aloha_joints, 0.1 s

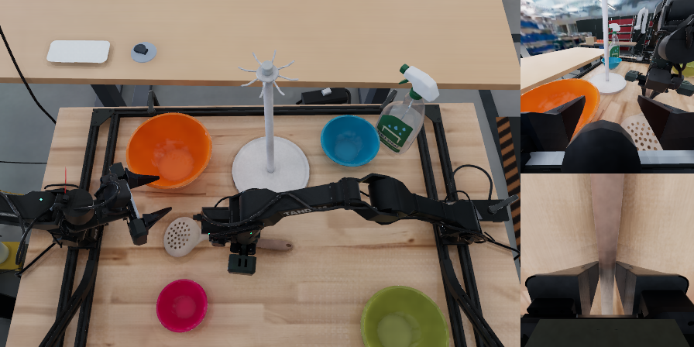R joints 2 144 125 -62 2 7, -16 62 24, 2 16 -99, -100 9 -1, 16. L joints -7 4 6 -20 -31 -9, 61 244 150, 41 -87 -28, -91 -42 -2, 80. Camera -298 3 1022, 42 1 -91, -1 -100 -2
[-0.126, 0.070, 0.110, -0.356, -0.549, -0.156, 1.00, 0.040, 2.518, 2.188, -1.082, 0.026, 0.125, 0.20]

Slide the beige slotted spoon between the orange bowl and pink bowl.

[-0.126, 0.070, 0.110, -0.356, -0.549, -0.156, 1.00, 0.014, 2.553, 2.254, -1.112, 0.006, 0.021, 0.00]
